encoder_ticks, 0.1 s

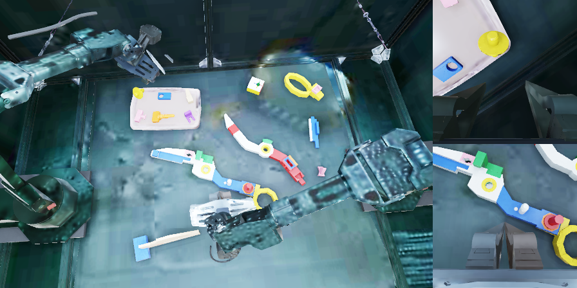R joints 16 35 -12 -32 78 -66, -22 10 62, 54 1 -84, 4 -100 2, 0. L joints 53 18 11 12 49 -6, 378 222 71, 27 -1 -96, 60 78 16, 54. Camera -168 27 795, 37 -3 -93, -9 -100 -1
2227,2445,1911,1680,2936,1293,0,2656,2248,2175,2190,2606,1975,54

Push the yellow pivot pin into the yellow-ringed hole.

2226,2434,1906,1675,2938,1293,0,2648,2211,2238,2196,2586,1958,55
